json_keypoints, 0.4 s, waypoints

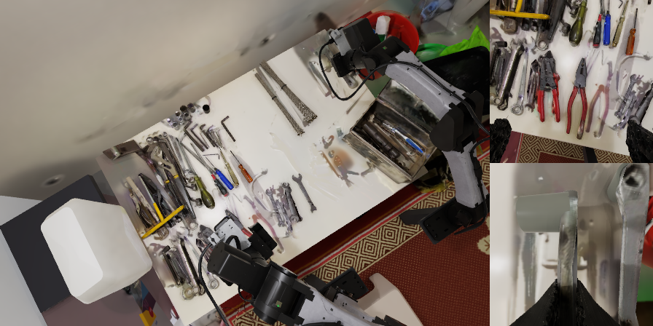R 598 -193 56, 45 0 -89, 0 -100 0, 13. L 289 374 243, 40 7 -91, 17 -99 -1, 94. Camera 316 335 1032, 16 -10 -98, -53 -85 0
{"right": {"points": [544.6, -192.6, 163.4, 598.5, -176.1, 56.1, 598.3, -209.6, 56.1]}, "left": {"points": [240.4, 365.1, 352.9, 298.5, 318.1, 243.2, 279.1, 430.1, 243.8]}}

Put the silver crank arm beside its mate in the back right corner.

{"right": {"points": [547.4, -195.6, 155.8, 602.2, -185.8, 49.0, 602.0, -205.8, 49.0]}, "left": {"points": [240.3, 365.1, 353.1, 298.4, 317.9, 243.4, 278.9, 430.2, 244.0]}}
